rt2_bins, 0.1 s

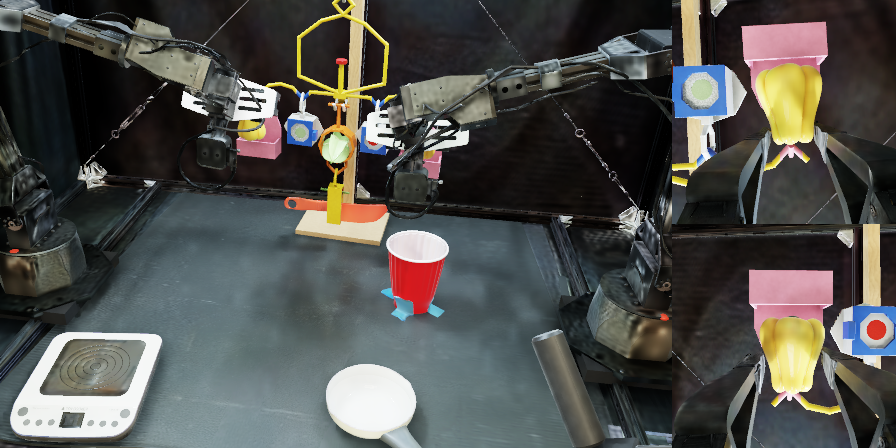R 174 -127 257, 84 -8 -54, 7 100 -5, 42. L 204 164 275, 85 -8 -52, 10 100 1, 31. Camera -808 -98 618, 88 9 -47, 12 -99 4

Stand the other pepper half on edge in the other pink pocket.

0 134 127 127 129 126 128 255 128 128 128 128 128 128 255
